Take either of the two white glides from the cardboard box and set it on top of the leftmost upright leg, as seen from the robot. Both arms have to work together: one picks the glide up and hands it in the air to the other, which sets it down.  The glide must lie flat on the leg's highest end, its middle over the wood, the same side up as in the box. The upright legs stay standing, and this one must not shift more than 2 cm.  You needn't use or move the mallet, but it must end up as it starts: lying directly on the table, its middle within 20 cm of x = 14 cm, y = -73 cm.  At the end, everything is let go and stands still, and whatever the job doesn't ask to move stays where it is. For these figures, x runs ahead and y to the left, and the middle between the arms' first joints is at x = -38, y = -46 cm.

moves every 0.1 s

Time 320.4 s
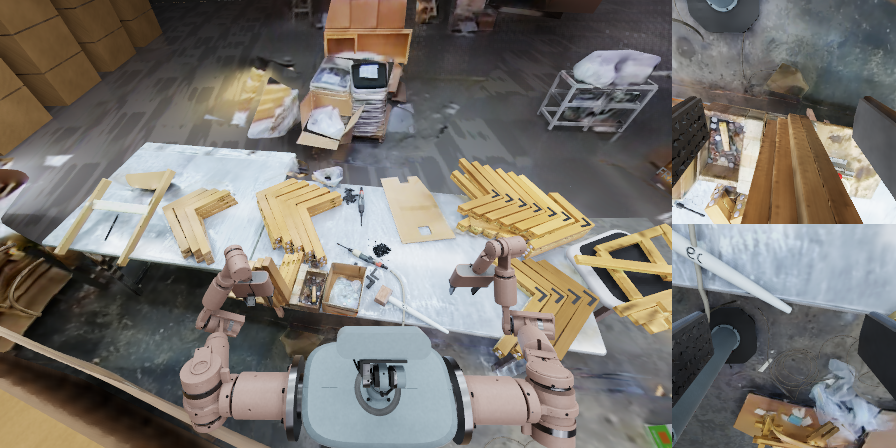C550 R624774382502600503600498497082e643742335 L418765369503600493400503500081e384734341

R496502502e498500500
R484508508500498502500e492502501
R469515516501495503500e484504503
R453521522502493505500e476505504
R438526526502490506500e469505505
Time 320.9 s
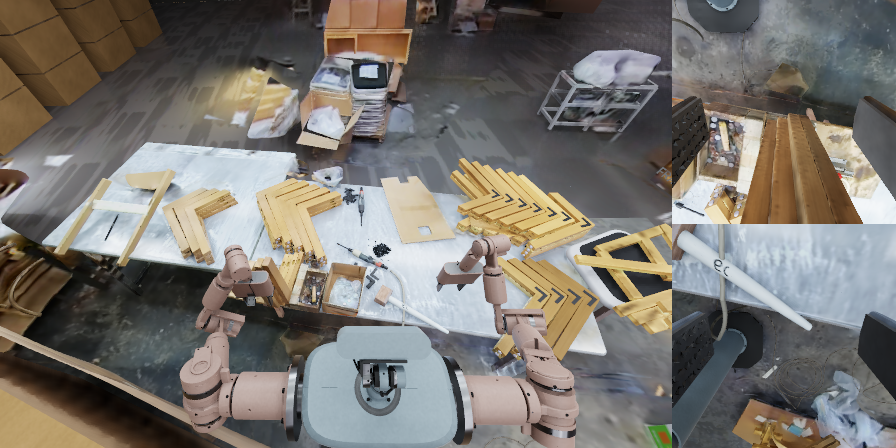C550 R611781390497600506600503506082e636742337 L418765369503600493400503500081e384734341

R426530527503489506500e463504505
R415533526504488505500e459504505
R407534522505486505500e456502504
R402533517506485505500e455500503
R401531511508485504500e454498501
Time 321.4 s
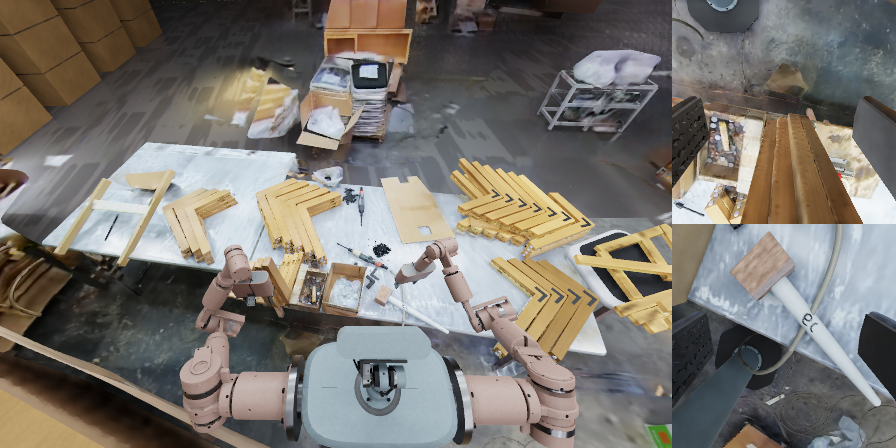C550 R567797404486598514595509530082e616743340 L418765369503600493400503500081e384734341

R403529506509485503500e454496500
R406526501509485502500e456494499
R413521498509485502500e458492498
R422516495509486502500e463492497
R434512493509488502500e469493496
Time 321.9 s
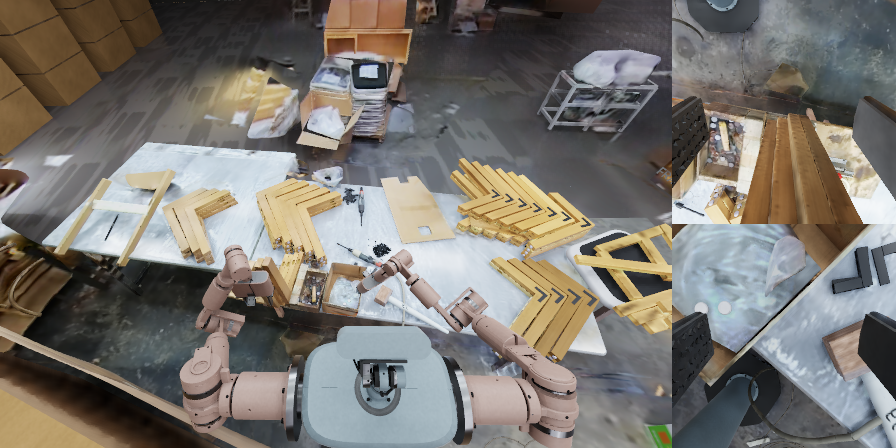C550 R524809407478594527584504555082e597740340 L418765369503600493400503500081e384734341

R446509493508490501500e474494496
R461506494506493501500e480495497
R476503496503496501500e488497498
R489501497e494499498
R496501497
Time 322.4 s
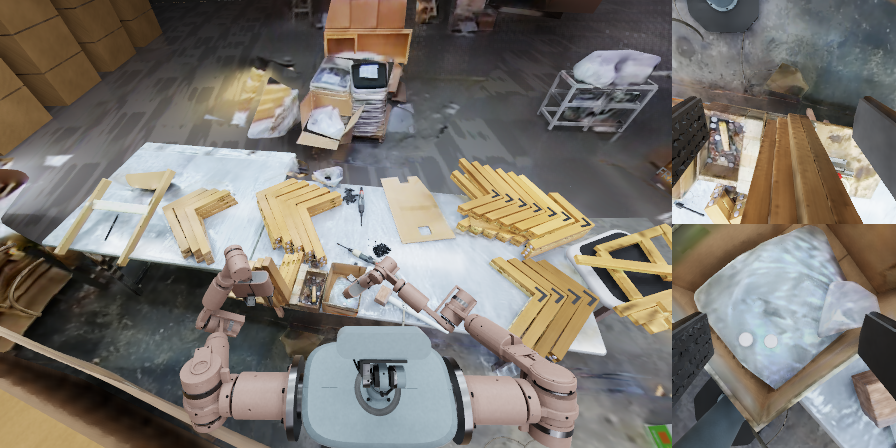C550 R510810406474591532578500563082e589738339 L418765369503600493400503500081e384734341

R498501497
R498501498
R498501498
R498501498
R499500498
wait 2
R499502500500500500460
R499504500500500500460
R499508499500500500465
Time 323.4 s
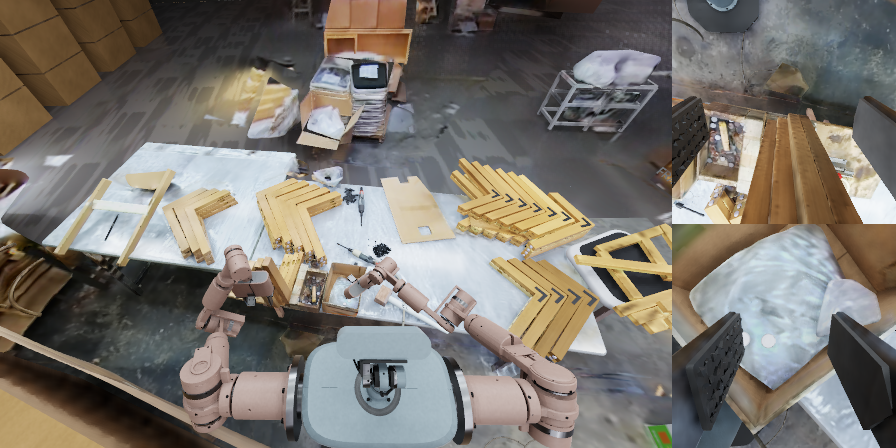C550 R511812406475591532578500562041e589738338 L418765369503600493400503500081e384734341

R499511498500500500478
R499513498500500500491
R498513498
R498511498
R499509498
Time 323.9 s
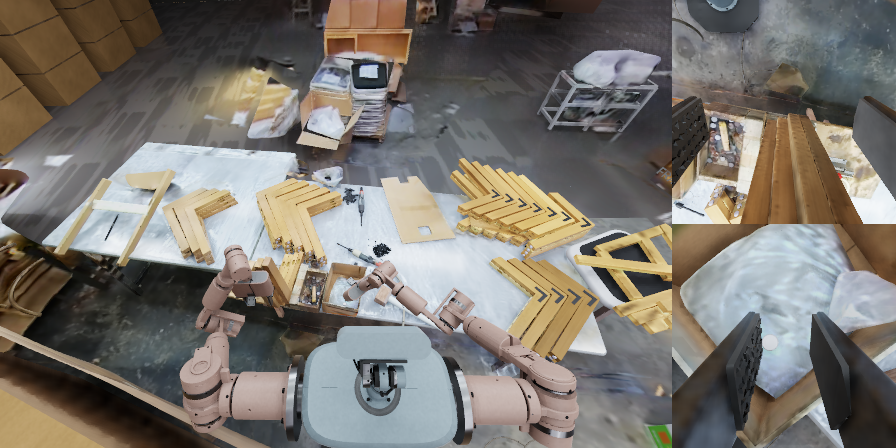C550 R510818405475591532578500562026e588739337 L418765369503600493400503500081e384734341

R499508498
R498508498e500497502
R498508498e499497502
R499507500
R499506499
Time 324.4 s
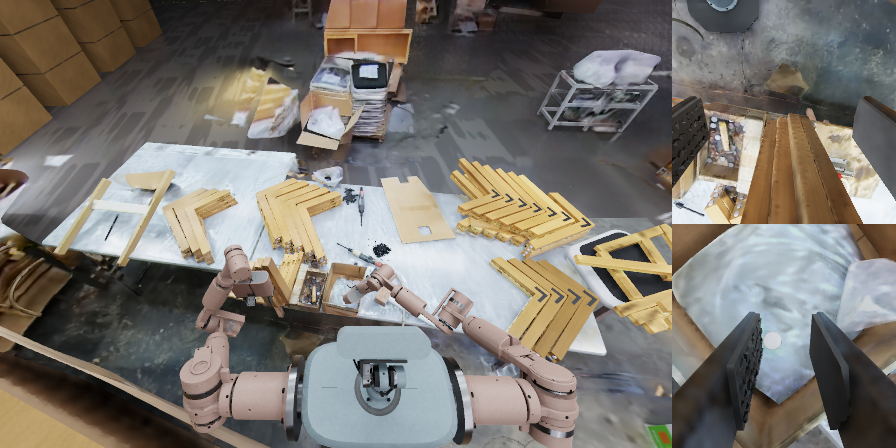C550 R509822404475591532578500562026e587739337 L418765369503600493400503500081e384734341

R499505498
R499505499
R499505499
R499504499
R499503499
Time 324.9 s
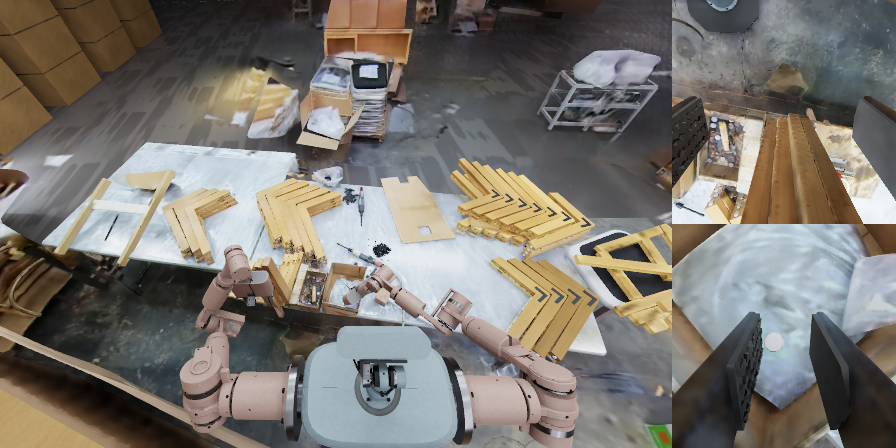C550 R509824404475591532578500562026e586739336 L418765369503600493400503500081e384734341

R499503499
R499504499
R499503499
R500502500
R499502500
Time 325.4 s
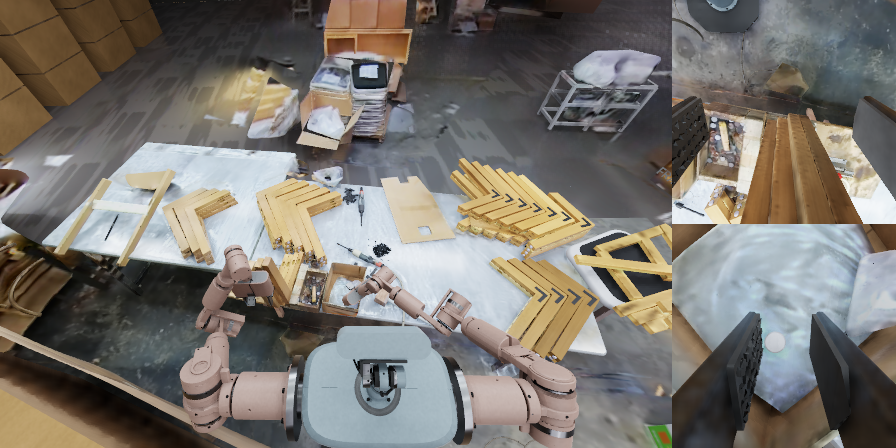C550 R509826404475591532578500562026e586739336 L418765369503600493400503500081e384734341

R499503499
R499502499
R500502499e501496503
R500502500e501496503
R500502501
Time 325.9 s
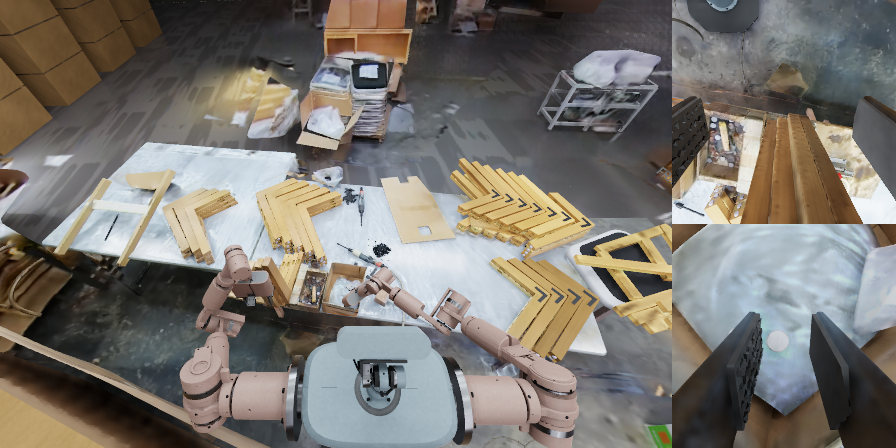C550 R508827403475591532578500562026e586739336 L418765369503600493400503500081e384734341

R499502500
R499502499
R499502499
hold
hold
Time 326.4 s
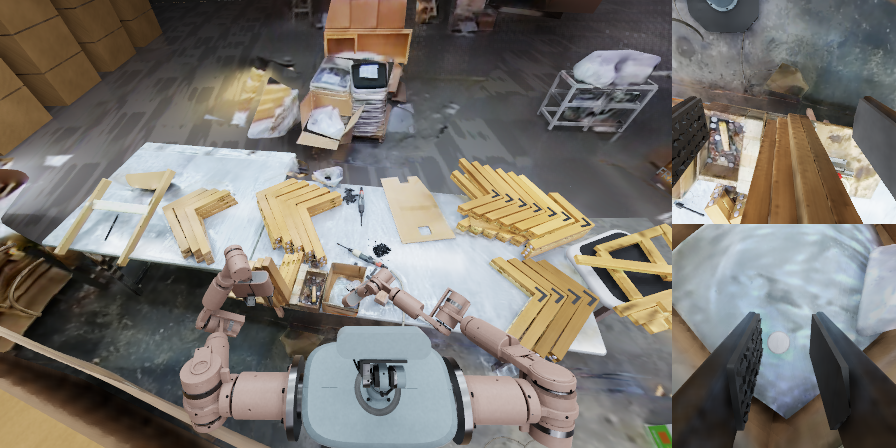C550 R508828403475591532578500562026e585739336 L418765369503600493400503500081e384734341

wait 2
R500502501
R499504501
R499505501
R499504501
R499503501
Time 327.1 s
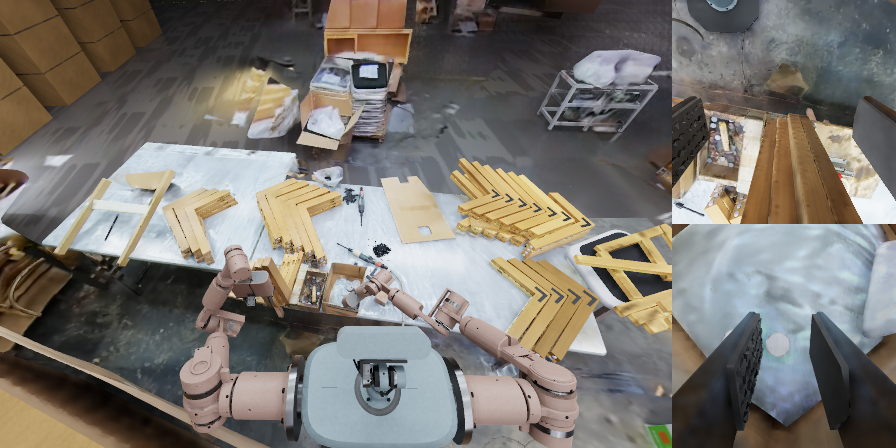C550 R508830404475591532578500563026e584738336 L418765369503600493400503500081e384734341

R499503500
R499503499
R500503499
R500503500
R500503500
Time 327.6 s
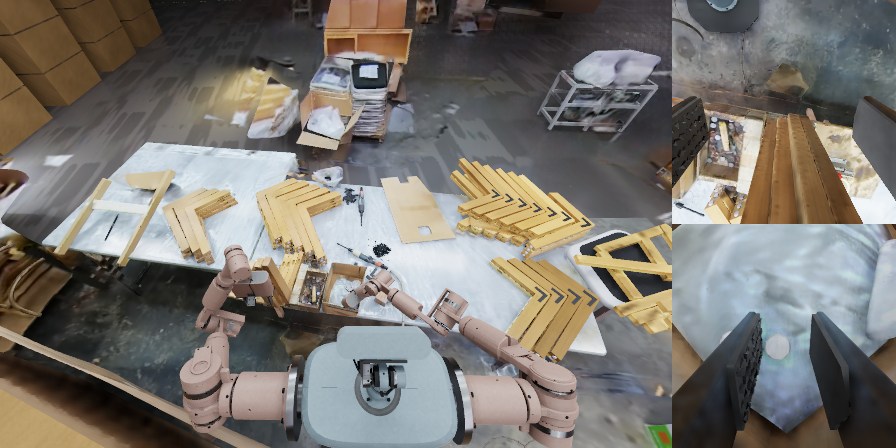C550 R508832404475591532578500562026e583738336 L418765369503600493400503500081e384734341

R499503500
R499502499
R499502499
R500503500
R500503500
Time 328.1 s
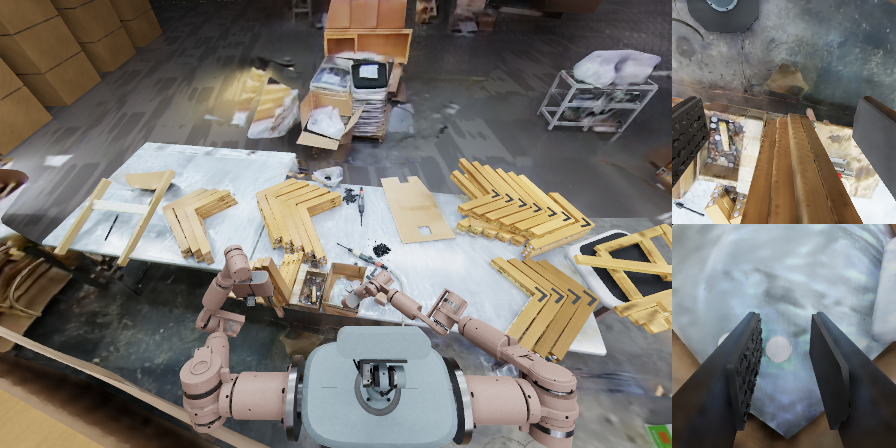C550 R508833404475591532578500562026e582738336 L418765369503600493400503500081e384734341

R500502499
R499502500
R499503500
R500502500
hold
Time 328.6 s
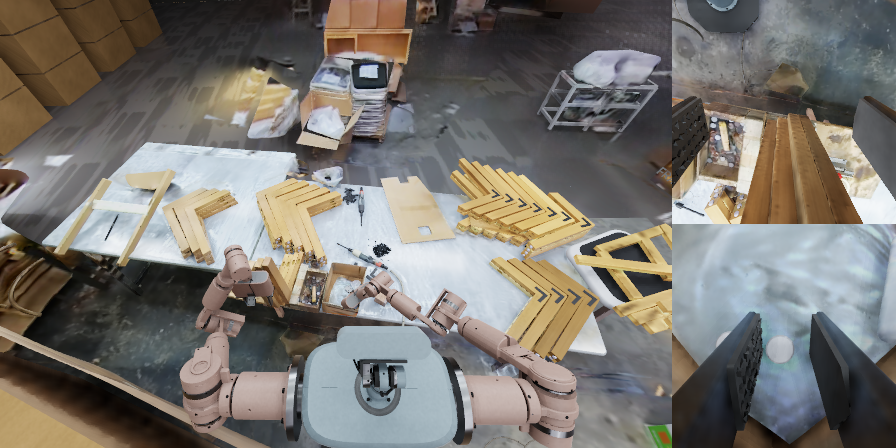C550 R507834404475591532578500562026e581738335 L418765369503600493400503500081e384734341

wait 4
R500500500500500500495
R500500500500500500495
R500500500500500500495
R500500500500500500495
R500500500500500500495
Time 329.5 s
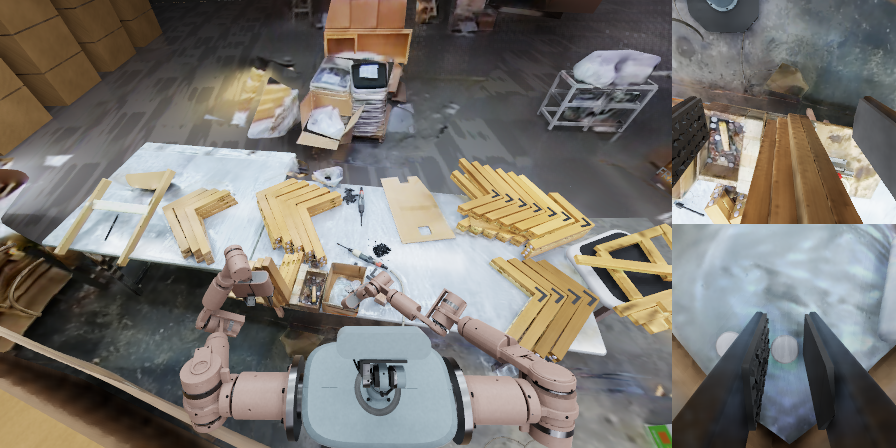C550 R507834404475591532578500562017e581738335 L418765369503600493400503500081e384734341

R500500500500500500495
R500500500500500500495
R500500500500500500495
R500500499500500500495
R500500500500500500495
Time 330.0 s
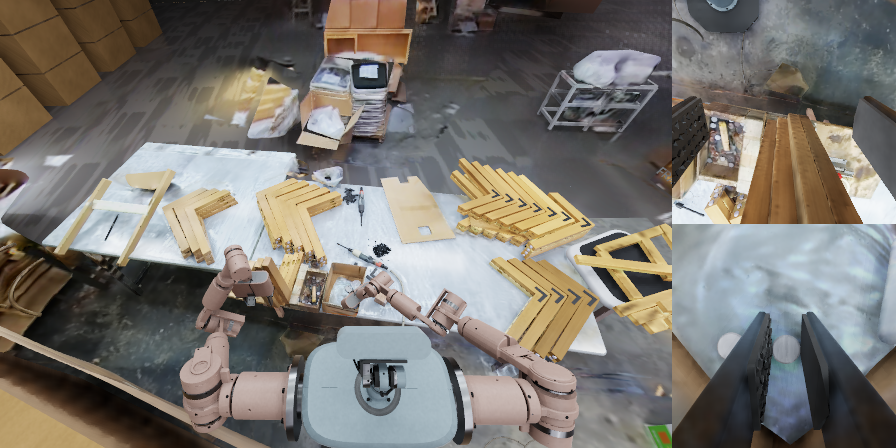C550 R507834404475591532578500563015e581738335 L418765369503600493400503500081e384734341

R500500500500500500509
hold
hold
hold
R500496500 L503499498500500500484
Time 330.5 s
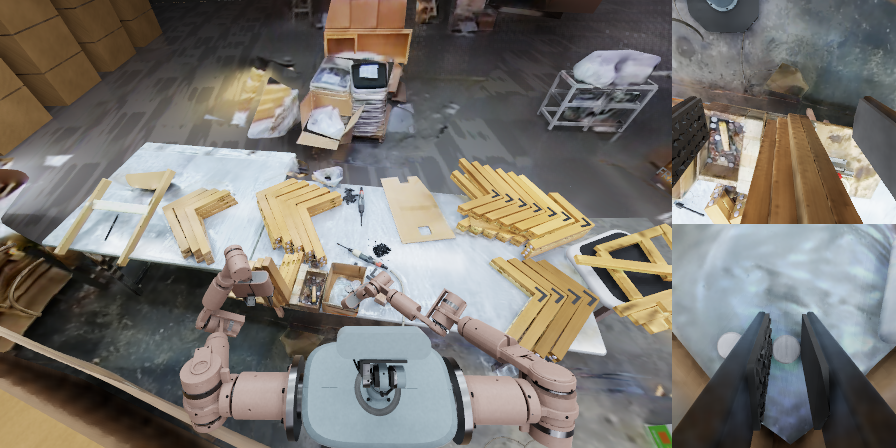C550 R507833404475591532578500563016e581738335 L418765368503600493400503500077e383734341

R501492501 L506497497500500500484
R502489502 L509495495500500500477e492489503
R503487502 L511494495500500500482e488484504
R502487502 L508494495500501500492
R502490502 L507495496
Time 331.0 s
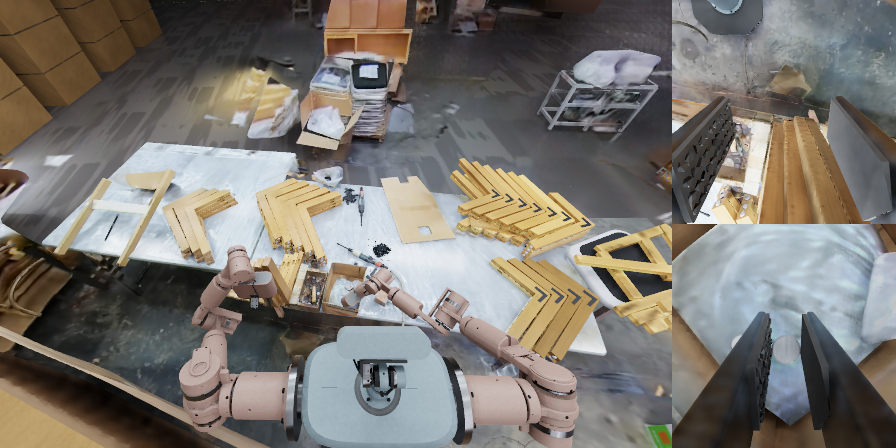C550 R507828404474591532578500563016e584738336 L422763366503600493400503500052e382730342

R501489501 L508493496500500500484e493486505
R501486501 L508490496500500500485e490481506
R502485502 L505488497501500501493
R502487502 L506490498
R502488502 L504489498500501500487
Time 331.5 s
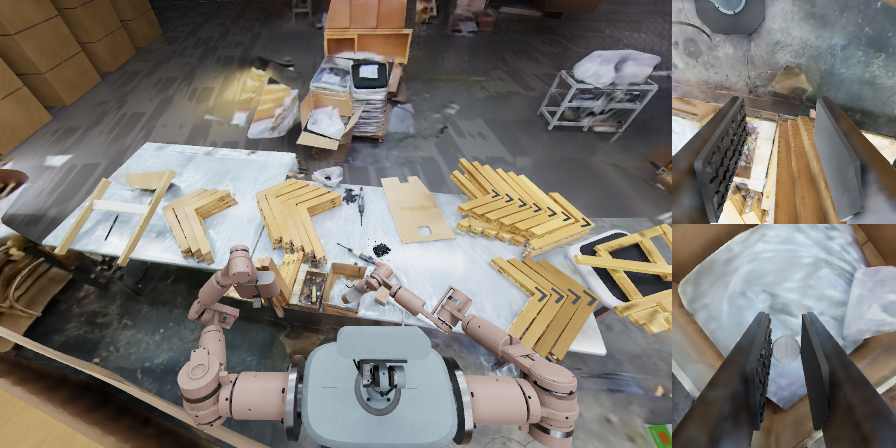C550 R508821404474591532578500563016e586737338 L426758364503600493400503500033e380724345

R502487502 L504487498500501500487e492480505
R502486502 L503486499500500500494e489476505
R502489502 L500488500
R501495501 L500494501
hold
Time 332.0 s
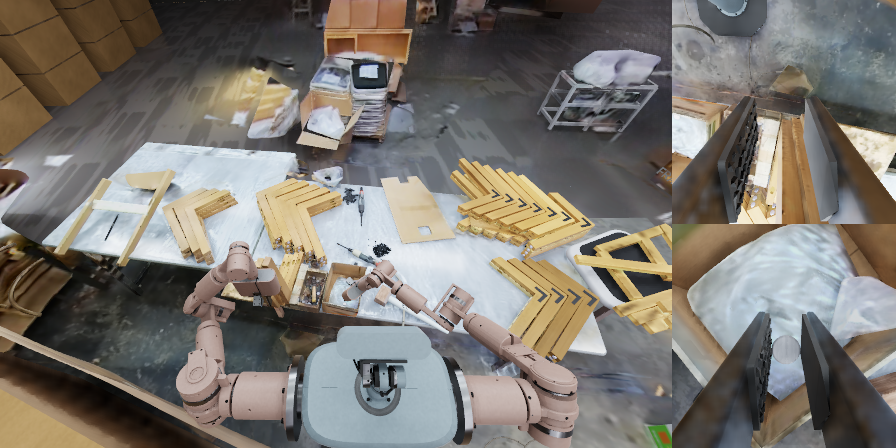C550 R508816405474591532578500563016e588736339 L427753363503600493400503500025e379717348

hold
hold
R501497501499502500500e500498502
R503491504496507502500e500493505
R506481508492513504500e501487510
R508472511489519506500e502480515
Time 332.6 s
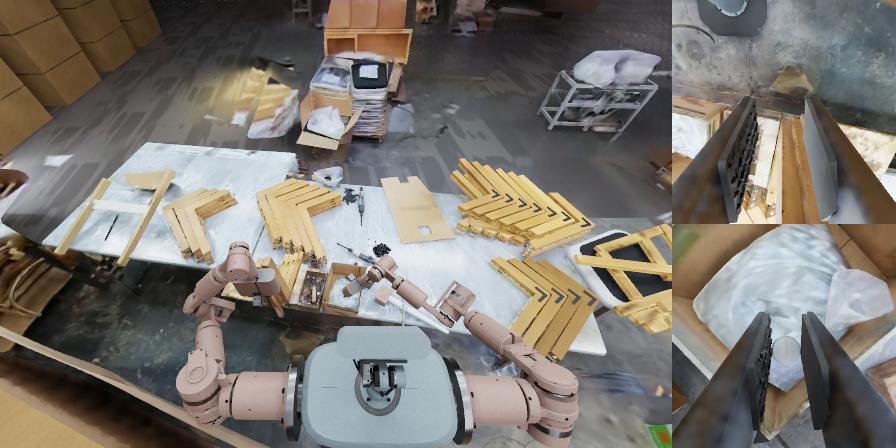C550 R510813406475592529584506554016e588734341 L427753364503600493400503500025e379717348

R507461512487524508500e503474518
R506451511484527509500e503469520
R504443509482527510500e503465520
R501435506482527511500e504462520
R498430503481527511500e504461518
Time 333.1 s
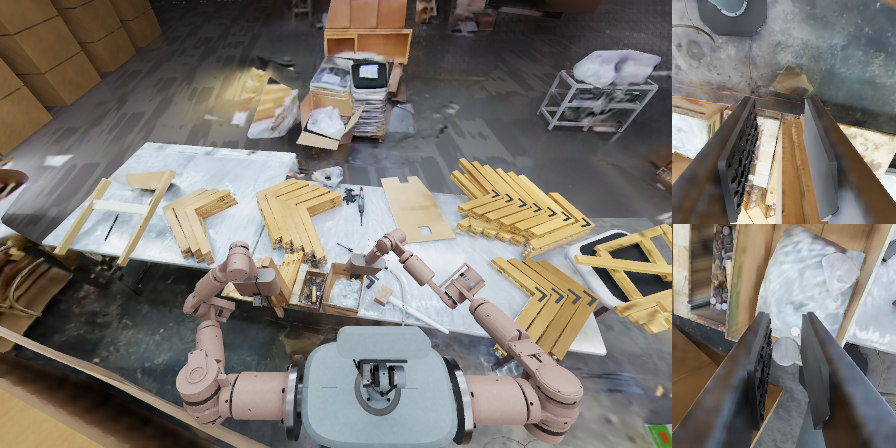C550 R512784409467594512594533496016e590716351 L427753364503600493400503500025e379717348

R496428499481524511500e503460515
R495429495482521510500e503462513
R495433493484517508500e502465510
R495442492487513507500e501470507
R496455493490509505500e502478505
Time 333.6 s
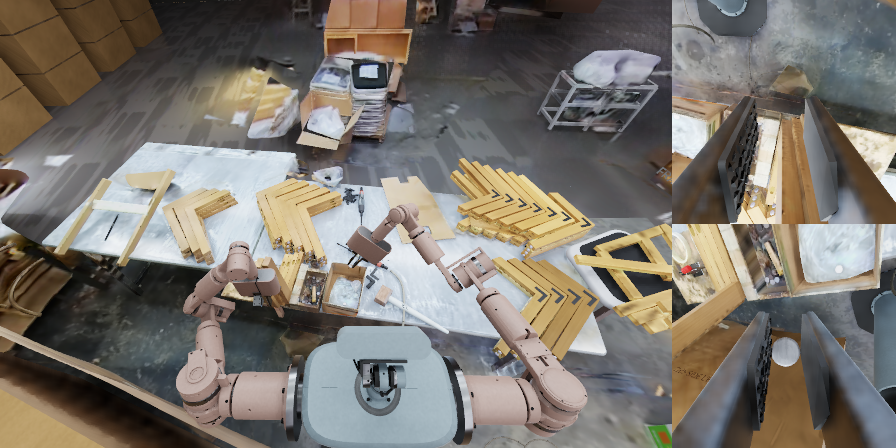C550 R510752406454589497580540455016e591700357 L427753364503600493400503500025e379717348

R499473496494505503500e501487503
R499489499e501495501
R500498500
hold
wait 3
L504501501500500499500e500501500
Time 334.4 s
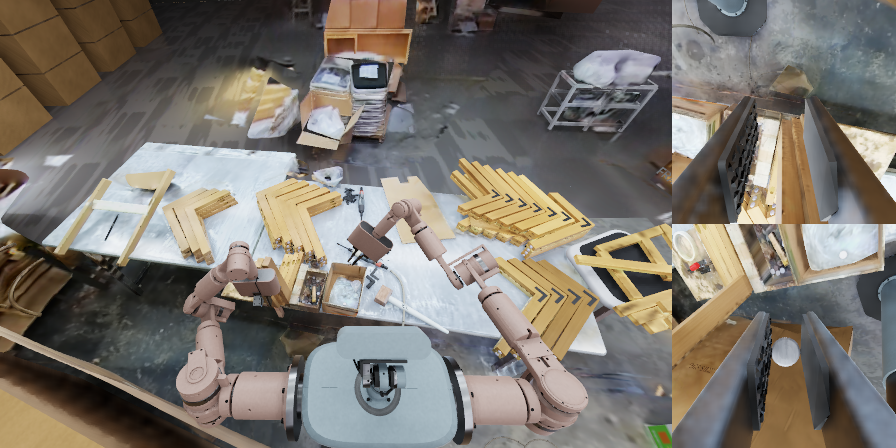C550 R510747405452588496578540451016e591697357 L427753364503600493400503500025e379717348

L513504503501499496500e501503499
L527507507502497492500e503507498
L540509511502496488500e505510498
L550510515503495485500e507513498
L558509518503494483500e508515497
